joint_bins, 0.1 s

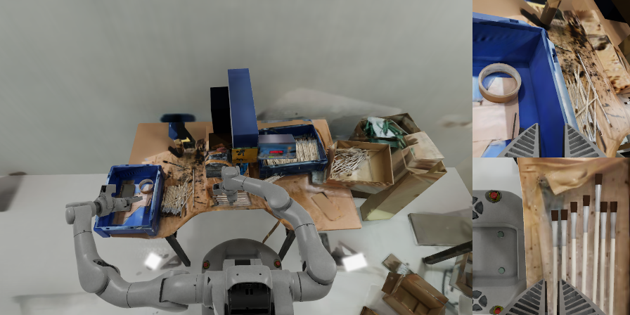R joints 12 7 -109 -52 35 -54 56, 523 56 21, 0 0 -100, 100 -1 0, 11. L joints 75 76 -17 -70 -41 56 -67, 488 544 179, 53 -43 -73, -22 -90 38, 25. Camera -131 34 1445, 56 -1 -83, -2 -100 0

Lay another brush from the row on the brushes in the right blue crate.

127 128 128 129 128 128 128 23 128 128 128 128 128 128 128 55
